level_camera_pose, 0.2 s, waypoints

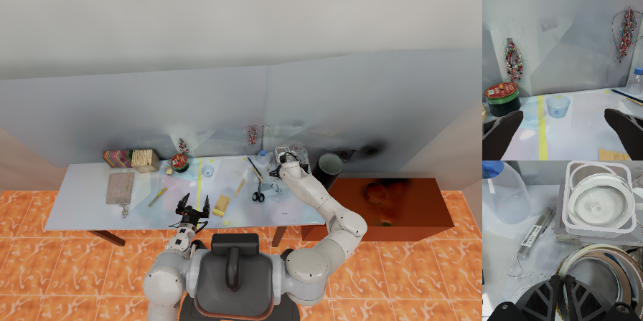R 177 1212 625, -9 86 50, 99 0 17, 7. L -227 1098 443, 16 24 96, 99 -2 -16, 82. Camera 1263, -2 87 50, 100 2 0
R544803406491586550599500517007 L443774361516524596599498484082

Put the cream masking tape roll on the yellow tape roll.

R545804406491587549599500516026
